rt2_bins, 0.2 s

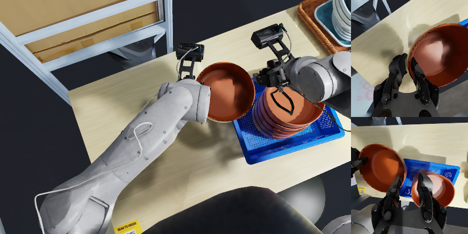R 418 -339 280, 47 11 -88, 6 -99 -10, 42. L 465 -165 233, 37 -31 -88, -50 -86 10, 9. Camera 202 1 1062, 24 -10 -97, -37 -93 0

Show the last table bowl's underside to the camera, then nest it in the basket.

0 128 139 121 127 130 128 165 128 128 128 128 128 128 255
